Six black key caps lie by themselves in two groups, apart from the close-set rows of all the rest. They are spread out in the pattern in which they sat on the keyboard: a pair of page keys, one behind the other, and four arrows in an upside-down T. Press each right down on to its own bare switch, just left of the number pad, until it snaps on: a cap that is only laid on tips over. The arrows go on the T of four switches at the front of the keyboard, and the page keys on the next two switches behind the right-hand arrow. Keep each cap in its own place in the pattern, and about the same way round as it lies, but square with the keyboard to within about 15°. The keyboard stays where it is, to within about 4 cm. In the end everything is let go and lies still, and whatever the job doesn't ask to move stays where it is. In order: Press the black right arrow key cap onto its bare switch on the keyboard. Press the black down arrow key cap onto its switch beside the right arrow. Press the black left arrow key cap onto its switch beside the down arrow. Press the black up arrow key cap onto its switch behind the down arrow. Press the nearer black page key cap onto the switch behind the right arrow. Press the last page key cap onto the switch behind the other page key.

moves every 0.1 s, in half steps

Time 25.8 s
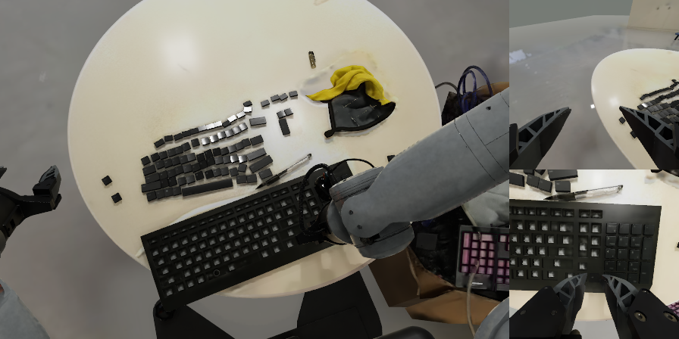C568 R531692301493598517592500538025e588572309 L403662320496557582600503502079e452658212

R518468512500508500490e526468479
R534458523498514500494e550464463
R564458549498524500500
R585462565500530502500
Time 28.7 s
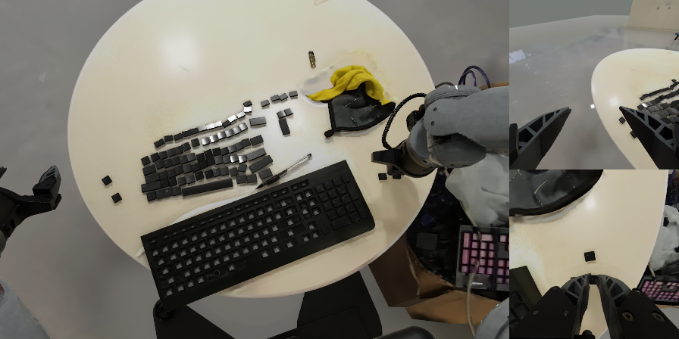C568 R569696331501599512600500495013e612573293 L403662320496557582600503502079e452658212

R500500500500500500495
R500500500500500500495
R500500500500500500495
hold
hold
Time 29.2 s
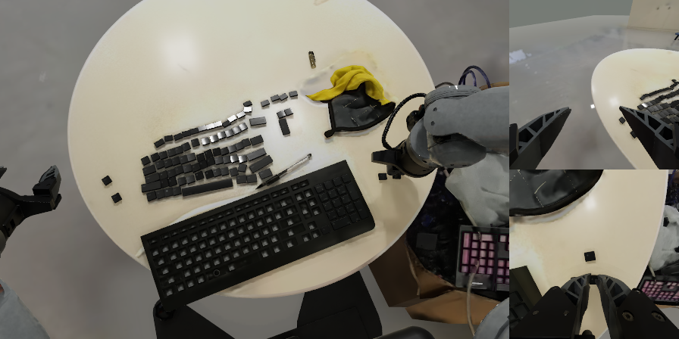C568 R569696331501599512600500495013e612573292 L403662320496557582600503502079e452658212

R496488497500498500490
R493474495502494500490
R466462477504488503490
R442456461504482503490
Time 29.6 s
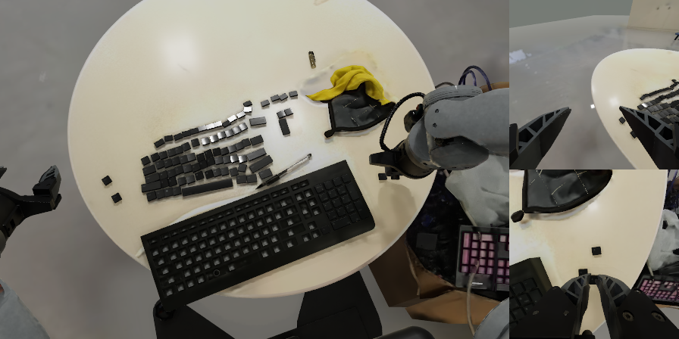C568 R565691328500599513600500501013e612572291 L403662320496557582600503502079e452658212

R414460439504476503490
R398468428504472501490
R388482416502468500490
R388494412502466500490
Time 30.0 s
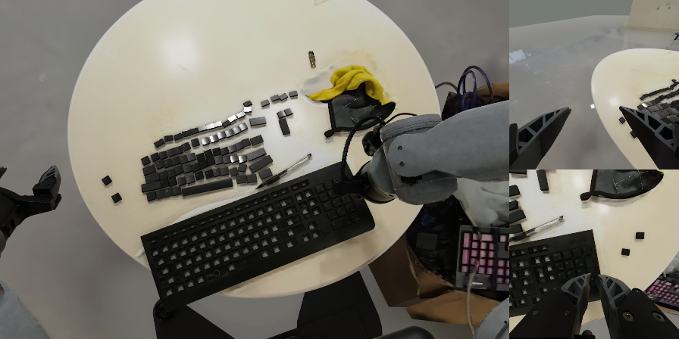C568 R545685314496599517598501519013e605568297 L403662320496557582600503502079e452658212

R403504419502470500490e423510563
R418510427500474500490e424518557
R437514445500482500490
R451514456500486500490
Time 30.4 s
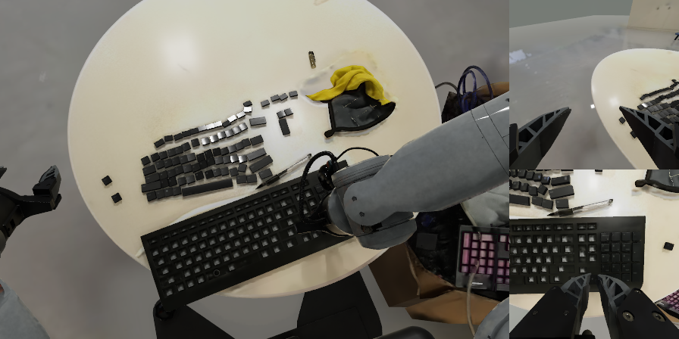C568 R529687303493598518594500533013e591570307 L403662320496557582600503502079e452658212

R471516470500490500490
R483516481498492500490
R493510493e476498510
R496502499e485492505
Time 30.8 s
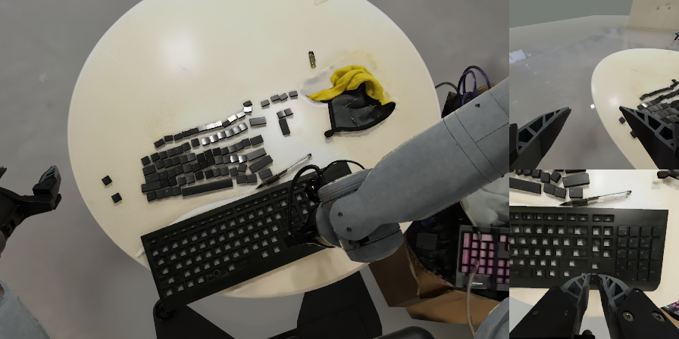C568 R526689299492598516593501538013e585572311 L403662320496557582600503502079e452658212

R502500502
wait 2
R502504500
R504508499
R504510499
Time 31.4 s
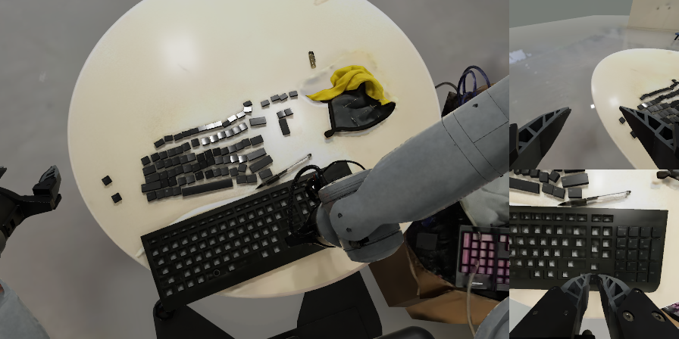C568 R526690300492598517593501538013e584571311 L403662320496557582600503502079e452658212

R502508498e483492505
R500508500e478490506
R502506502
R502508502
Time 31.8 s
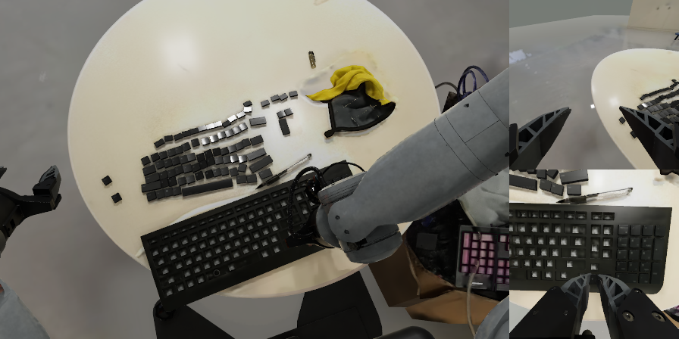C568 R526692300492598517593501538013e581571312 L403662320496557582600503502079e452658212

R502508500
R502510498
R502510500e478494506
R502506500e479492504
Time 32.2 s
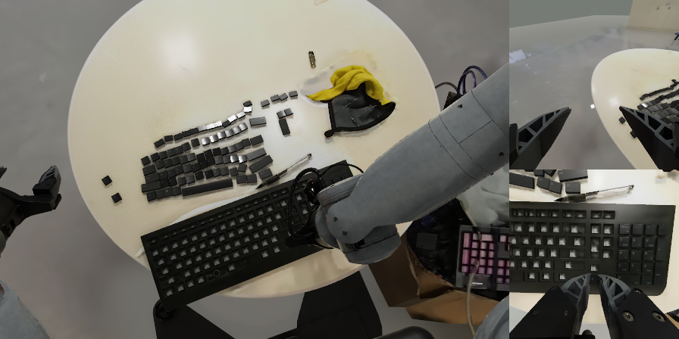C568 R526693300492598517593501538013e579571312 L403662320496557582600503502079e452658212

R500500500
hold
hold
hold
R500498500500500500514
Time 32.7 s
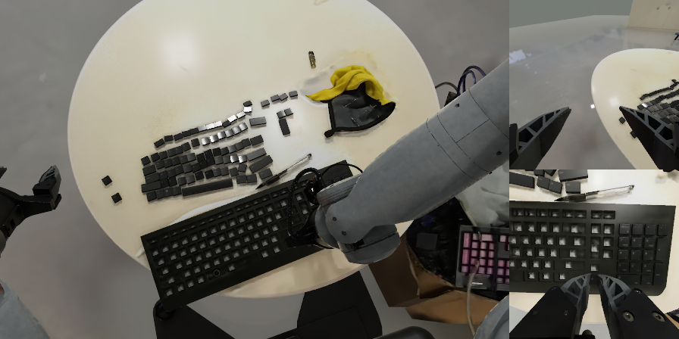C568 R526693300493598517593501538014e579570312 L403662320496557582600503502079e452658212

hold
R500488500
R504480499500500500492
R520468512500506500491
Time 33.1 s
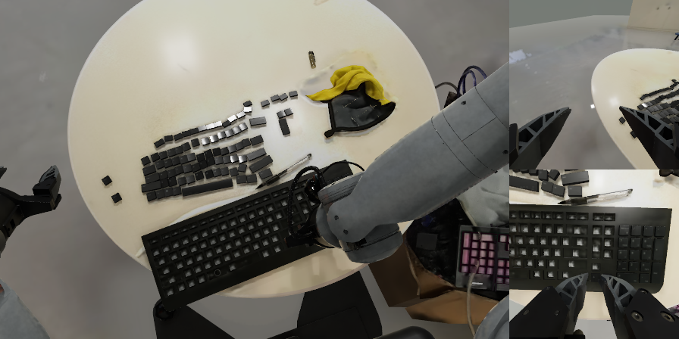C568 R526691299492598517593501538022e579568311 L403662320496557582600503502079e452658212

R534460525498512500494e548460470
R560460550498518498500e578458452
R581462568498522500500
R599474580498528500500
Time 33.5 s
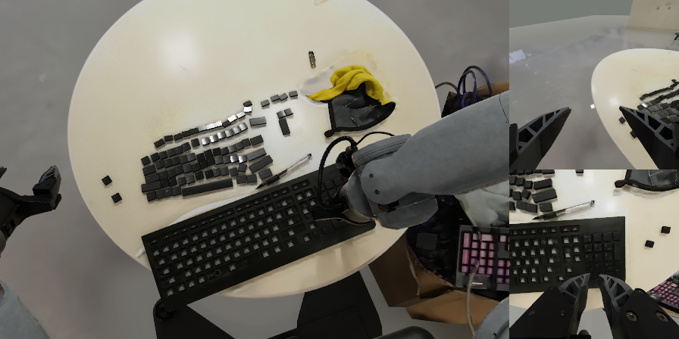C568 R540683308496599514596501526017e596561301 L403662320496557582600503502079e452658212

R604484587498530500500
R593498579500526500500
R580506570500522500500
R558518548498516500500
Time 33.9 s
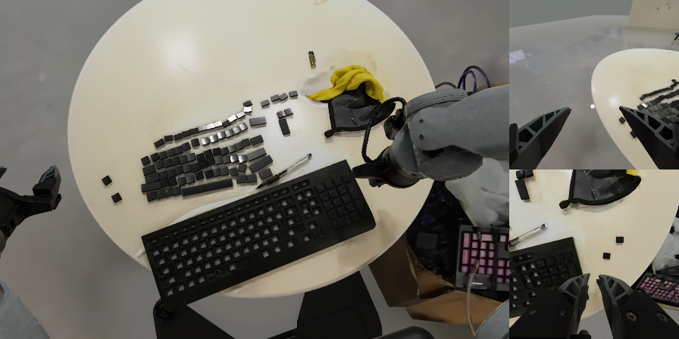C568 R557683323498599513599501510017e607562292 L403662320496557582600503502079e452658212

R544524539500514500500
R525526517498508500500
R513522507498506498500
R502512500
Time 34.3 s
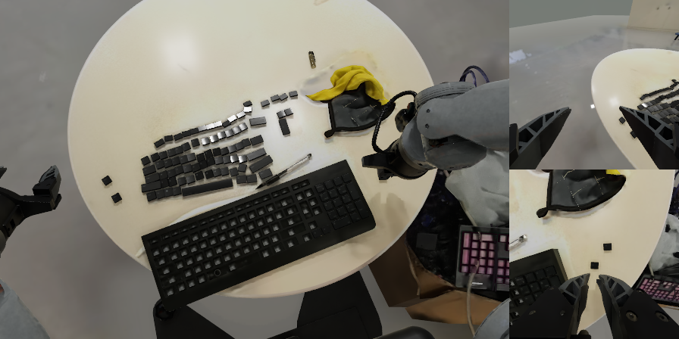C568 R562688327499599512600500505017e608564293 L403662320496557582600503502079e452658212

R500504500e506510499
Re507508495
hold
hold
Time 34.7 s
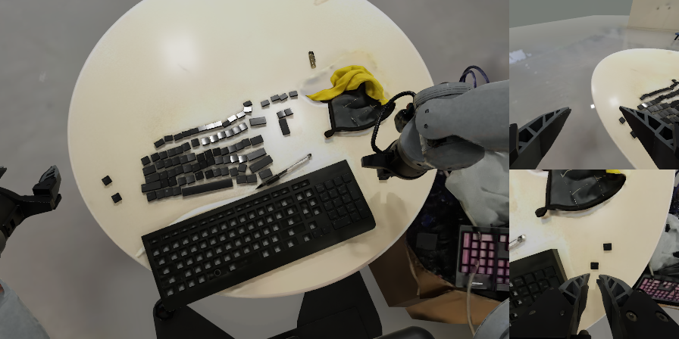C568 R562688327500599512600500505017e608565293 L403662320496557582600503502079e452658212

hold
R500518508500500502510
R499534514498500502510
R502538513498500500506
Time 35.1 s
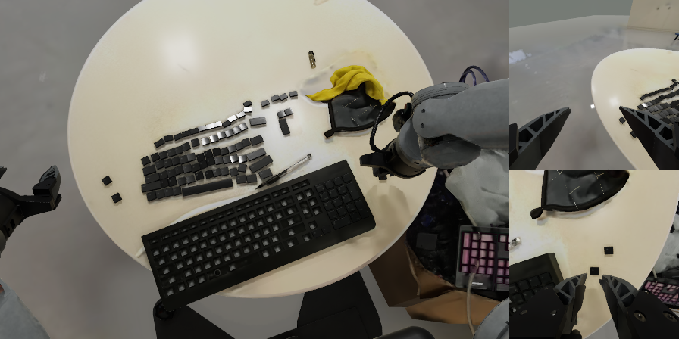C568 R562692329499599512600501504025e607567295 L403662320496557582600503502079e452658212

R500534510
R501526506
R501518504
R500508502
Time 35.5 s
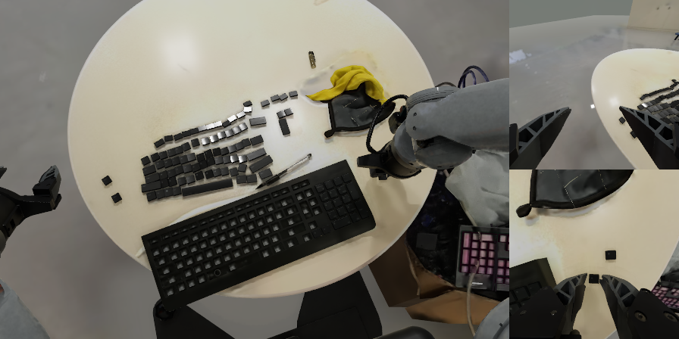C568 R562696330499599512600501504026e604569298 L403662320496557582600503502079e452658212

hold
hold
hold
R500500502500500500482
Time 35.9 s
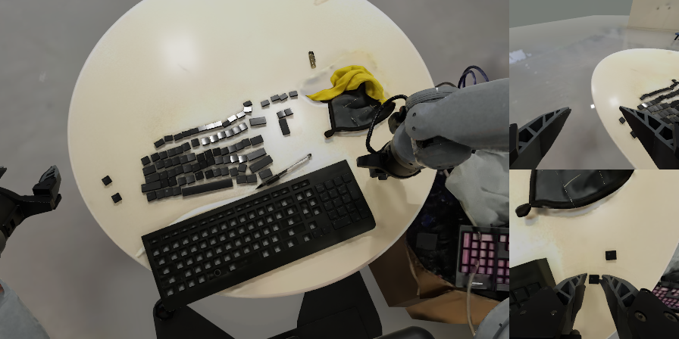C568 R562696330499599512600500505022e604569299 L403662320496557582600503502079e452658212

R500500502500500500482
R500500500500500500490
R498500498500500500495
R498500498500500500495
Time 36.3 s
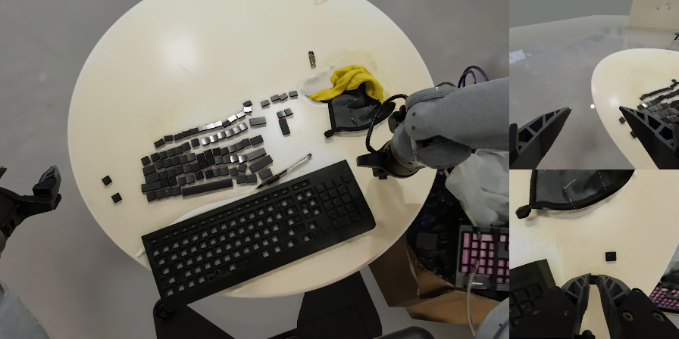C568 R562696330499599512600500504013e604569299 L403662320496557582600503502079e452658212

R500500498500500500495
hold
hold
R497488495500496500490
R493474493
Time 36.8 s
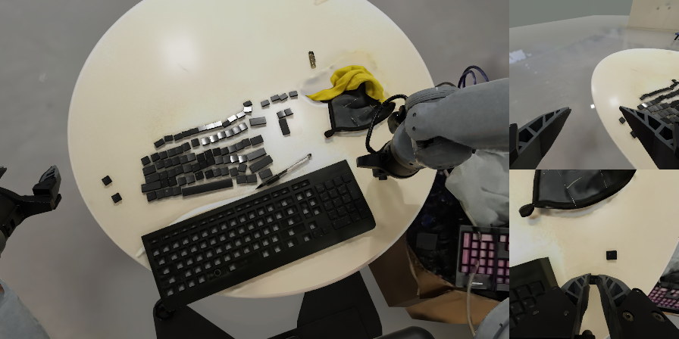C568 R561695330499599512600500506013e604568298 L403662320496557582600503502079e452658212

R470462476502490500490
R449456460502486500490
R421462436504480501490
R402468426506478501490
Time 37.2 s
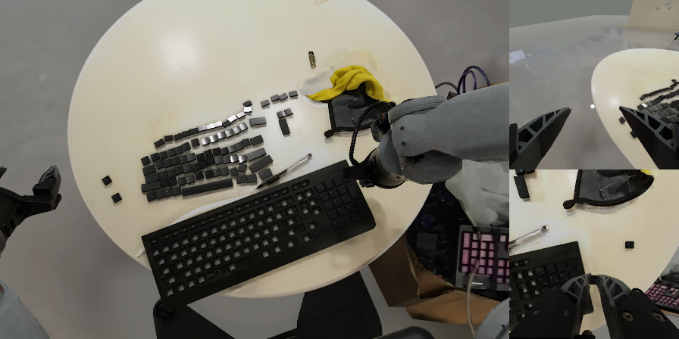C568 R553688323498599515599500514013e603565298 L403662320496557582600503502079e452658212

R395484409502476502490
R395494409502474502490e432512548
R410504418500476500490
R420508426500480500490
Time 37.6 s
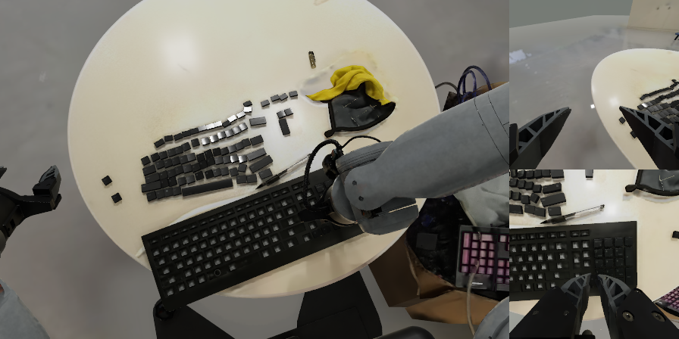C568 R532686307495598517596500529013e590565306 L403662320496557582600503502079e452658212

R441512444500486500490
R454514453500488500490
R473516470500492500490
R484516479498494500490
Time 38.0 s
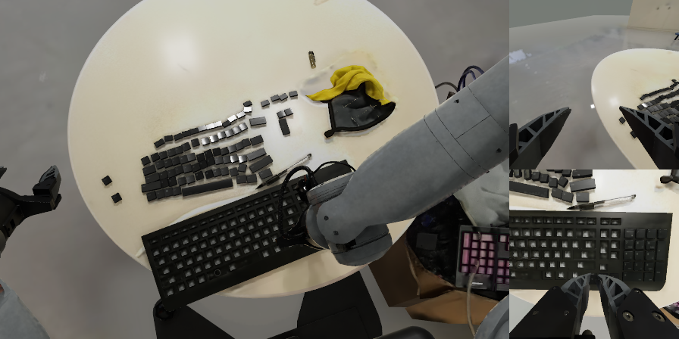C568 R522689298493598517593500537013e578569312 L403662320496557582600503502079e452658212

R495510493
R498502498
R500500500
hold
R500504500
R502508500
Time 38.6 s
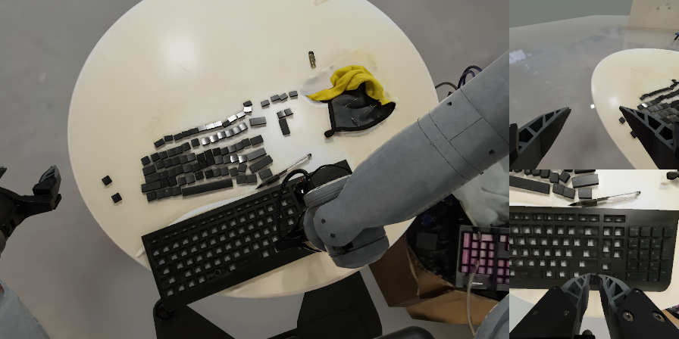C568 R522690298493598517593500538013e577570313 L403662320496557582600503502079e452658212

R504510501
R504508499e484492501
R502508500e479490502
R504506503
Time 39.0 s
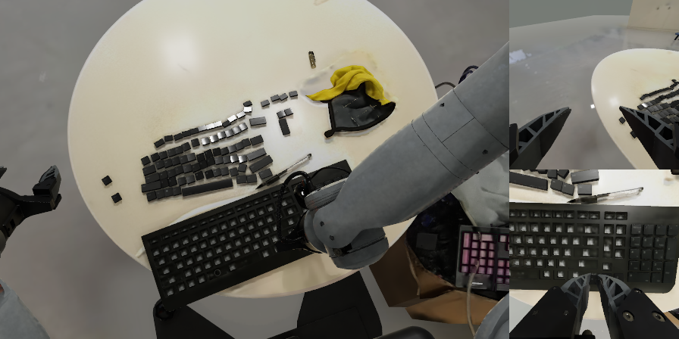C568 R522691297493598516593501538013e575570313 L403662320496557582600503502079e452658212

R504508503
R502508500
R502510500
R502510500e481496503
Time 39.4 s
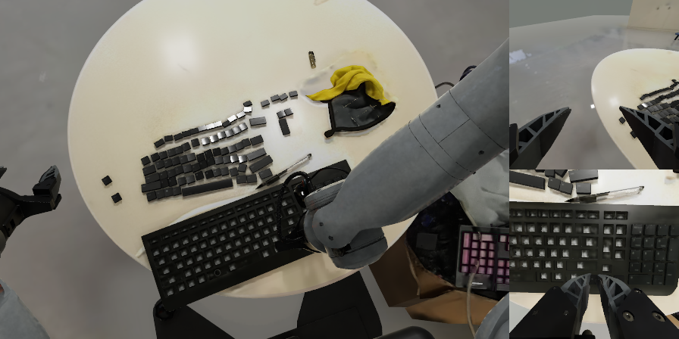C568 R522693298493598517593500537013e574570313 L403662320496557582600503502079e452658212

R502506500e481494503
R500500500
hold
hold
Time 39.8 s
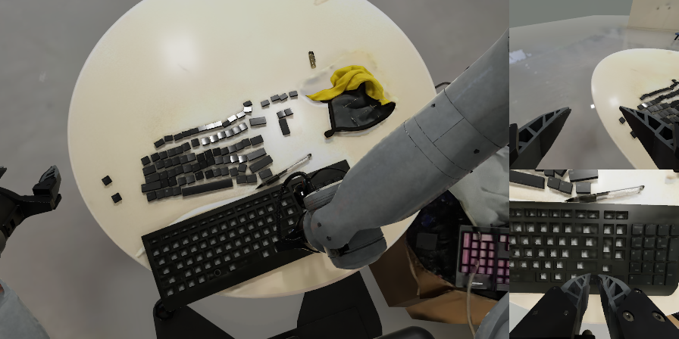C568 R522693298493598517593500537013e572569313 L403662320496557582600503502079e452658212

hold
R500500500500500500514
R500498500
R500488500
R504480501500500498492
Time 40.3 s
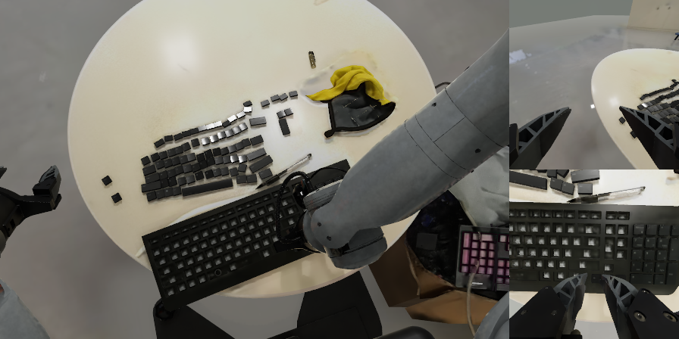C568 R522692298493598516593500538023e573568313 L403662320496557582600503502079e452658212

R522470514500504500491
R533462529500506500494
R563462555502512500500
R582466573502514500500
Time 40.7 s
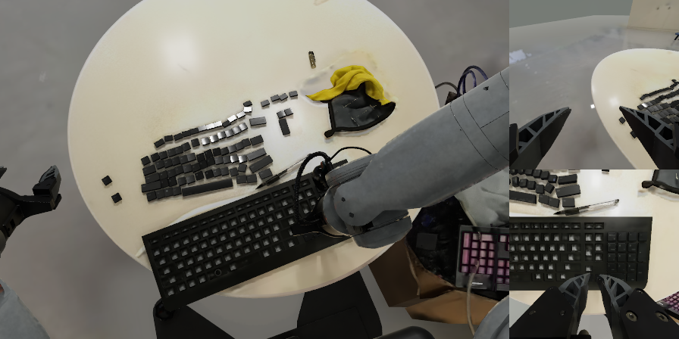C568 R531685304494599516594501534017e585562307 L403662320496557582600503502079e452658212

R600474584502516500500
R603480591502518500500e607490429
R606488593502520500500e594504434
R605496593502518500500
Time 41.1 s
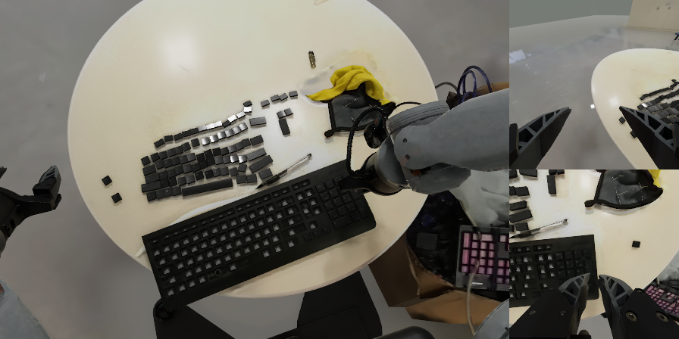C568 R551682321495599516597501525017e603559295 L403662320496557582600503502079e452658212

R592504583502516498500
R580510572502514498500
R557518552500510500500
R545522541500510500500e514524499
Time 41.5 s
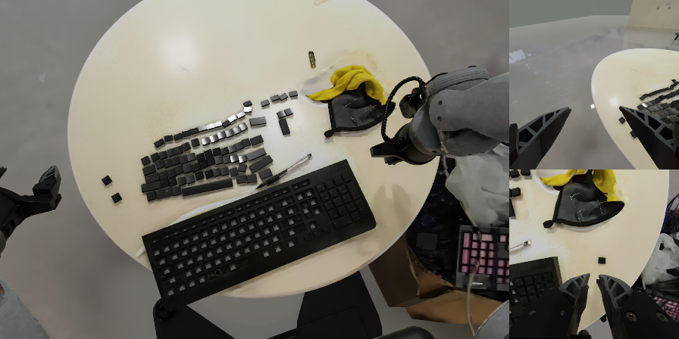C568 R564684333497598517599500517017e608561291 L403662320496557582600503502079e452658212

R526524521e507522503
R512522510
R502512502
R502504502
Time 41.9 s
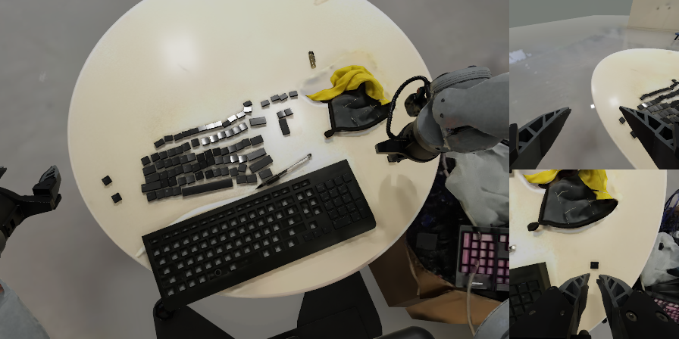C568 R568688336497599517599500515017e609564292 L403662320496557582600503502079e452658212

hold
hold
hold
hold
R499516508500500500510
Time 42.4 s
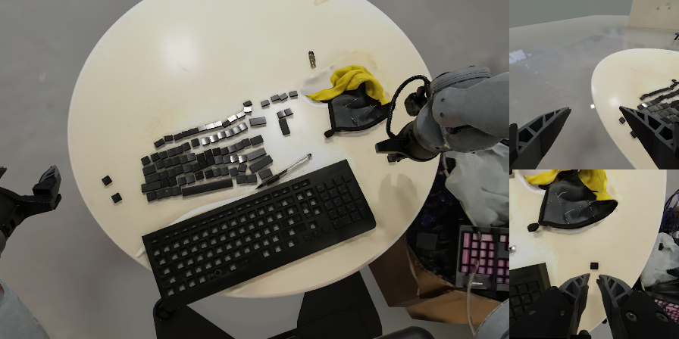C568 R568688337497599517599500515018e608564293 L403662320496557582600503502079e452658212

R497532516500500500510
R499538514500500498506
R500534510
R499524508
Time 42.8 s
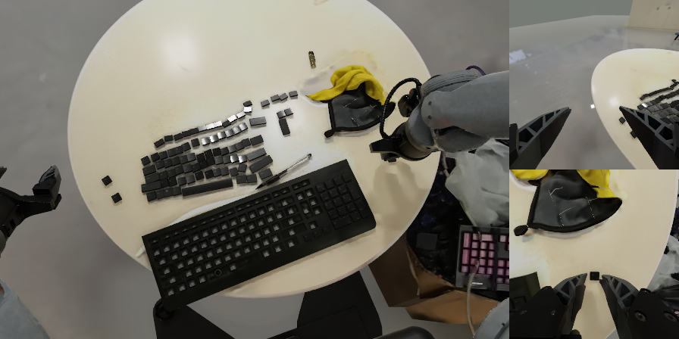C568 R567694339498598517599500515026e605567297 L403662320496557582600503502079e452658212

R499516506
R500508502
hold
hold
